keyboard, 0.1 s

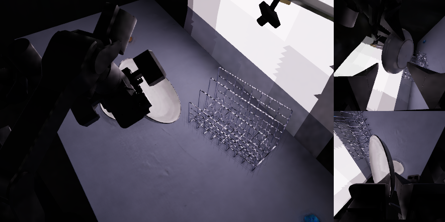R -83 509 456, 16 88 46, -85 36 -39, 5. L -132 516 528, 97 -20 -16, 14 93 -35, 66. Camera 791, 0 77 63, 100 0 0

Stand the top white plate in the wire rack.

R> x5 L> x1
